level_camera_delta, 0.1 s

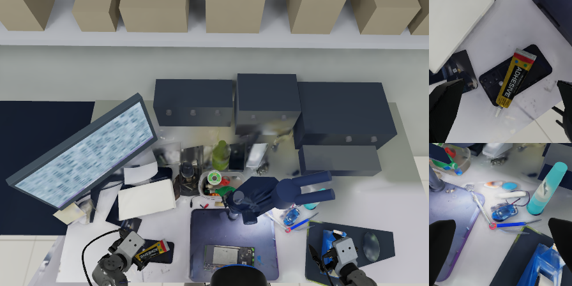R 336 896 105, -30 57 76, 93 1 37, 82. L -228 959 91, 28 85 45, 78 6 -62, 82. Camera 1129, 1 90 43, 100 -1 0

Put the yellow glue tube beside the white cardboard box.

L494539494480523521500
